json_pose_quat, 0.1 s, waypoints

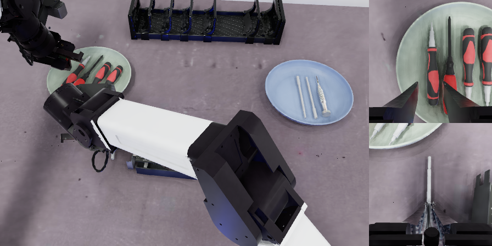R 356 154 12, 53 10 -84, 18 -98 -1, 5. L 497 298 67, 33 -9 -94, -28 -96 0, 30. Camera -38 -41 621, 59 7 -81, 11 -99 0
{"right": {"position": [0.356, 0.154, 0.012], "rotation": [0.028, -0.956, -0.084, -0.280], "gripper": 0.005}, "left": {"position": [0.497, 0.298, 0.067], "rotation": [0.022, 0.975, -0.137, 0.172], "gripper": 0.030}}

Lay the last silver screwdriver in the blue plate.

{"right": {"position": [0.355, 0.154, 0.026], "rotation": [0.029, -0.958, -0.084, -0.274], "gripper": 0.000}, "left": {"position": [0.497, 0.297, 0.066], "rotation": [0.022, 0.975, -0.137, 0.171]}}
